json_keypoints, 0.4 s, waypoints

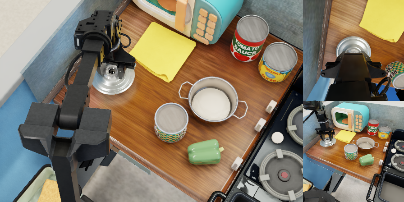R 299 169 46, -4 -3 -100, 36 -93 2, 36. Camera 1 -142 840, 33 24 -91, 58 -81 0
{"arm": {"points": [303.3, 173.5, 165.5, 288.6, 195.6, 45.2, 309.0, 143.1, 46.2]}}

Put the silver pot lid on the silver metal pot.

{"arm": {"points": [350.6, 26.9, 211.8, 344.9, 35.0, 91.8, 351.8, 16.2, 91.8]}}
